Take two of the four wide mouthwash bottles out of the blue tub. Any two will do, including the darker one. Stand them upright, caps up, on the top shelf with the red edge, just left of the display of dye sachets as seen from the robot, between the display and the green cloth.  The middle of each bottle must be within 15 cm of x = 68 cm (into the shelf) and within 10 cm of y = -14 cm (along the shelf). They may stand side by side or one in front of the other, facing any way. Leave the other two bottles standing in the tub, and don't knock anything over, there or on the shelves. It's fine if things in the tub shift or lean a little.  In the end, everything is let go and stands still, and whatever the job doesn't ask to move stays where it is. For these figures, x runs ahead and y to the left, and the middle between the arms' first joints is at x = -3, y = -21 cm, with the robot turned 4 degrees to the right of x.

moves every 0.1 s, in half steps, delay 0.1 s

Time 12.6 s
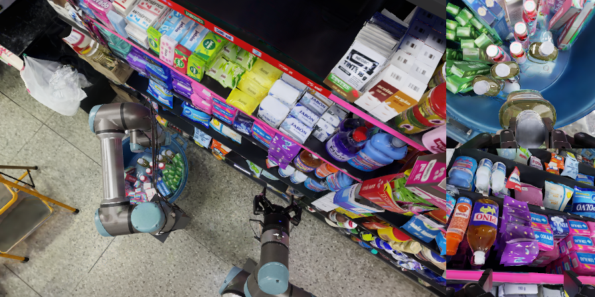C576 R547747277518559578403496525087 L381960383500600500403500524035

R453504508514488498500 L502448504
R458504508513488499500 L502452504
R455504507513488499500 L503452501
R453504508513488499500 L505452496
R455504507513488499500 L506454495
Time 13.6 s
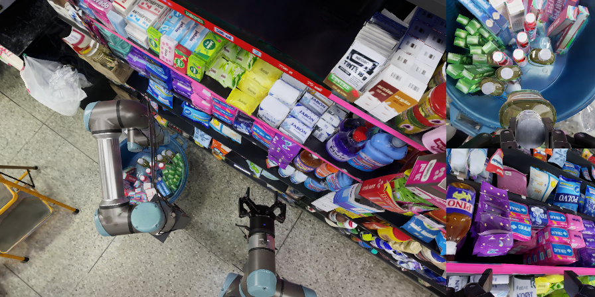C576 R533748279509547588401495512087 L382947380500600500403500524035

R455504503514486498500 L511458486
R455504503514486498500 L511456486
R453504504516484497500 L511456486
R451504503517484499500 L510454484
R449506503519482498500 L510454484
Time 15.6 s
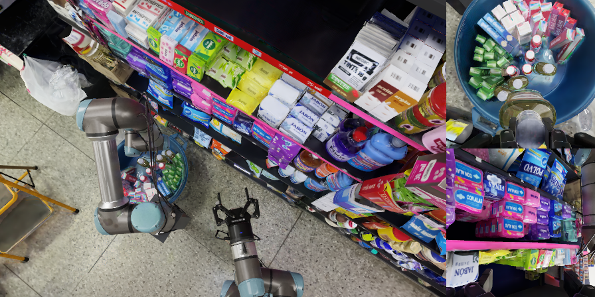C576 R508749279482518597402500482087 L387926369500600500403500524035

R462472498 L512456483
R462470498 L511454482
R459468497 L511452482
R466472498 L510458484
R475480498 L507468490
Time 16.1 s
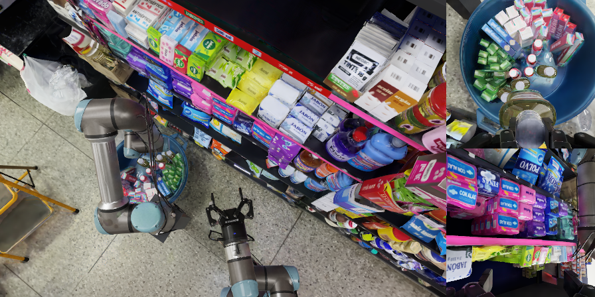C576 R503745279482518597402500482087 L388920366500600500403500524035

R484488498 L505478498
R491494500 L503486501
R496496500 L503492503
L502494504
L502496504
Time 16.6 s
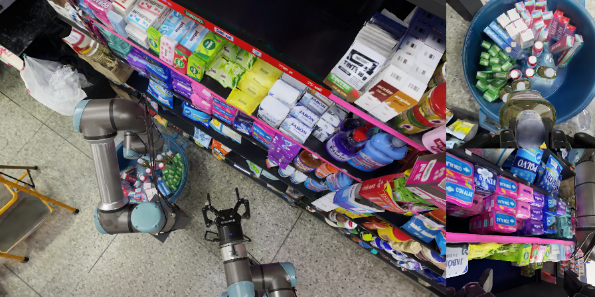C576 R500743278482518597402500482087 L389917364500600500403500524035

L502496504
L501496502
hold
hold
hold
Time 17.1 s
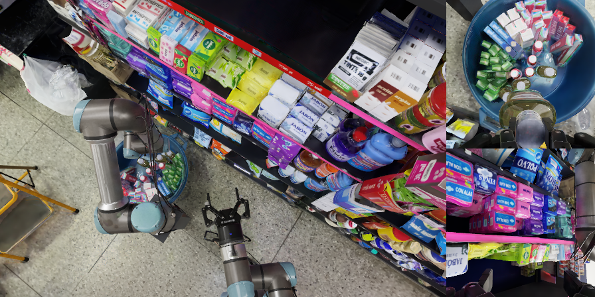C576 R500743279482518597402500482087 L389916365500600500403500524035

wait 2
L501494502500502500490
L506474504497504499490
L513442505497510499490
L524406504497514499490
L533368500500520500490
L542334490500526500490
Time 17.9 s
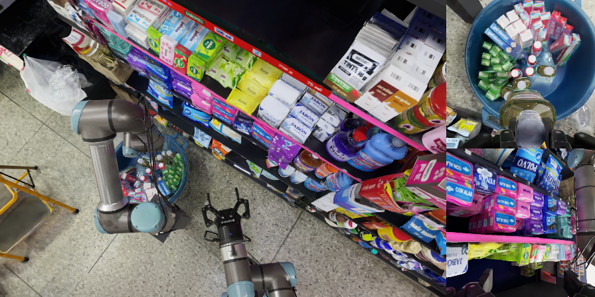C576 R500743279482518597402499481087 L390910365500600500404500527035

L548308476500530500490
L553292456500536500490
L556284435500538500490
L554286412500540500490
L552298391500542500490
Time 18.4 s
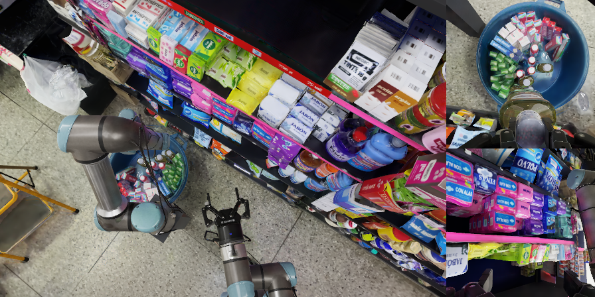C576 R500743279482518597402499482087 L398882362500600500409500542035

L548316373500542500490
L540338361500542500490
L533364355498540501490
L525390357498536501490
L520416366498534501490
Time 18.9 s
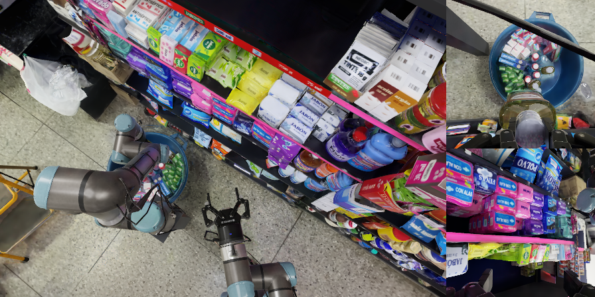C576 R500743279482518597402499482087 L405854344500600500420500561035

L514438382500528500490
L508458402500524500490
L505472428500518500490
L503484453500512500490
L502492471498506501490
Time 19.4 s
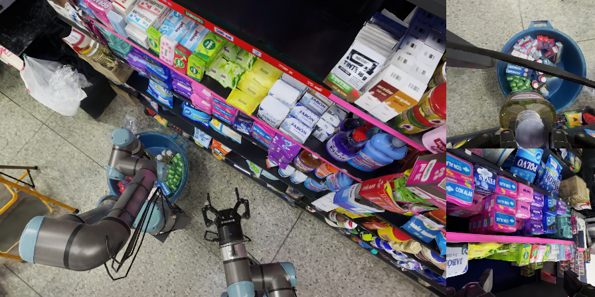C576 R500743279482518597402499482087 L407845327500600501430500571035

L502498484
L500500491
L500500496
hold
hold
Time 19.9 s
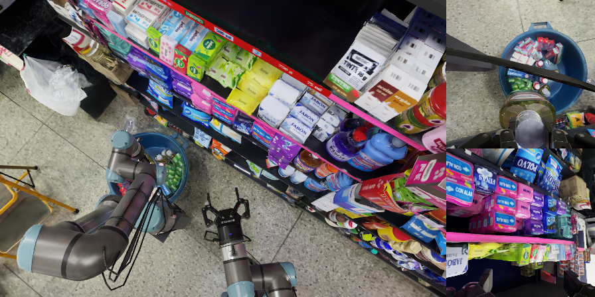C576 R500743279482518597402499482087 L407844325500600500431500573035

hold
L505496506500502500490
L521482523502504499490
L550458548502508499490
L588428574502512499490
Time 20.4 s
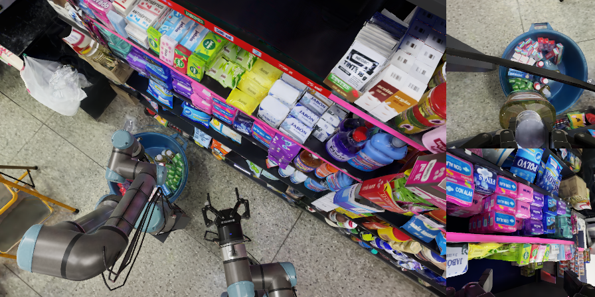C576 R500743279482518597402499482087 L408843325499600500432500573035

L631394595500518500490
L676360603500522500490
L649382582500518500490
L680356572499520498490
L711328554499524498490
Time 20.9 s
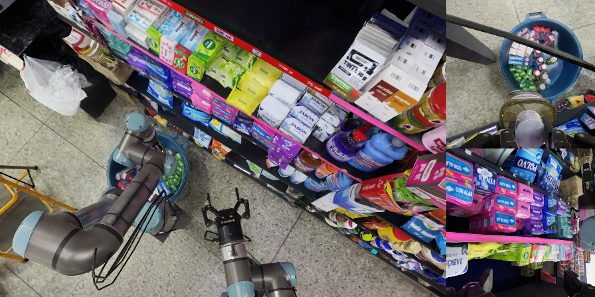C576 R500743279482518597402499482087 L426829338499600500438500579035

L675356537501520497490
L708324513502524499490
L655366502502518499490
L685330478500522500490
L707296443500526500490
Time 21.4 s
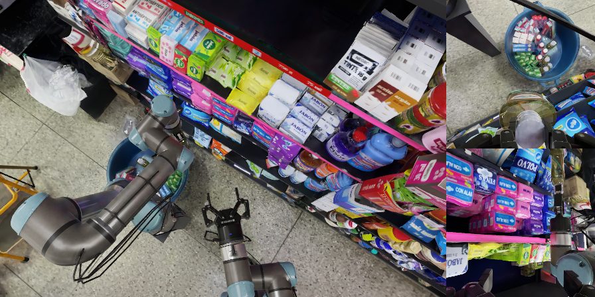C576 R500743279482518597402499482087 L454806343500600500447500585035

L670328445500522500490
L683298410500526500490
L629350426500518500490
L637320394502522499490
L631298362501526497490
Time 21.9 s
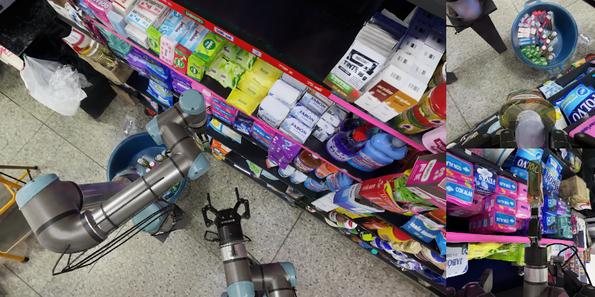C576 R500743279482518597402500482087 L480779334499600500458500591035

L602332381501520497490
L591316358499524498490
L570312345500524500490
L552306334500526500490
L533348369500520500490
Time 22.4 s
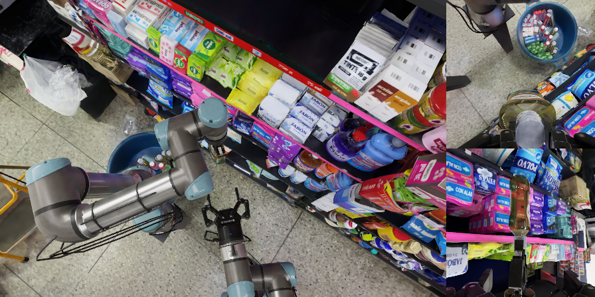C576 R500743279482518597402500482087 L496752315500600500469500595035

L514358375500520500490
L501376390500516500490
L494392404499514498490
L490416425499512498490
L493444451499508498490
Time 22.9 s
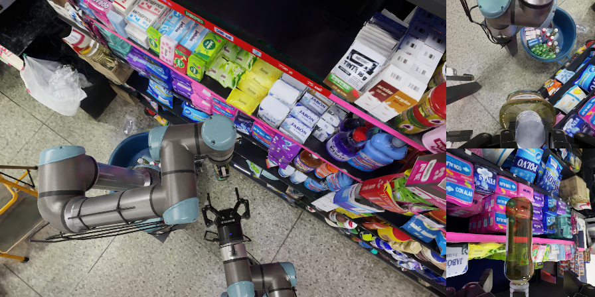C576 R500743279482518597402500482087 L499731296499600500478500598035

L495466469
L497482484
L499490492
L500494496
hold
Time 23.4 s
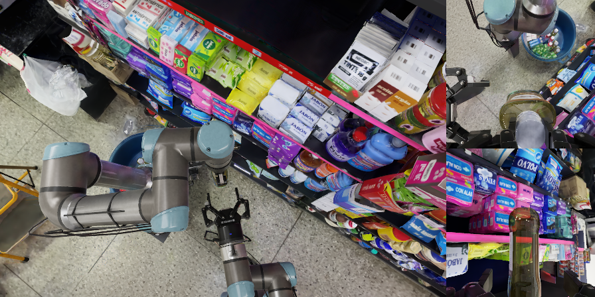C576 R500743279482518597402500482087 L498726291500600500481500598035

hold
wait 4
R499502512
R497504523
R496506535
R495506542
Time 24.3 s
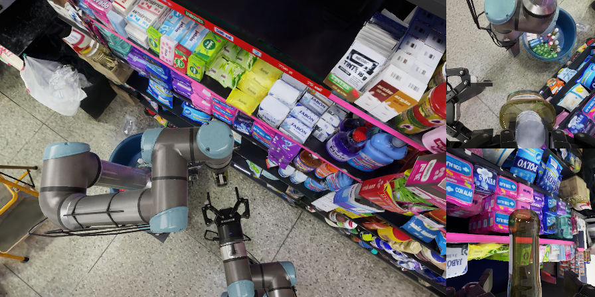C576 R500743280482518597402499482087 L498725291500600500481500598035

R495508546
R493508547
R494508549
R493508547
R493508547
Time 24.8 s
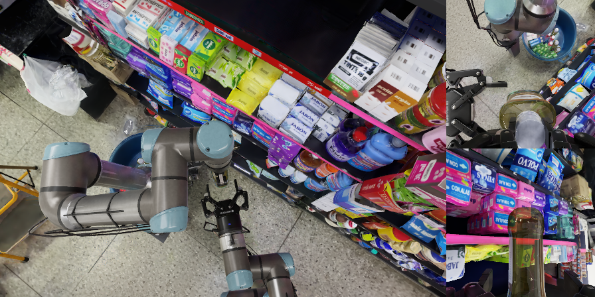C576 R499745286482518597402500482087 L498725291500600500481500598035

R493508547
R494506540
R494506536502500499460
R494504531502500499460
R496504524500500500460
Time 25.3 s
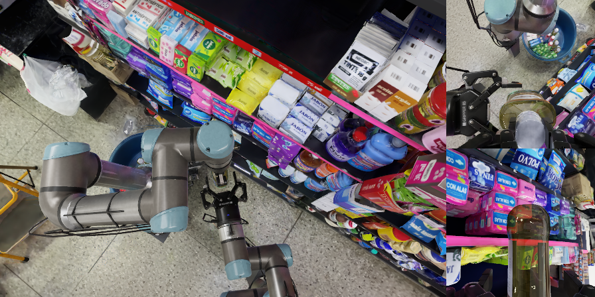C576 R498746293482518597402500482087 L498725291500600500481500598035

R496502515
R498500510500498500460
R498500505500498500460
R499498503500498500460
R499498503500500500460
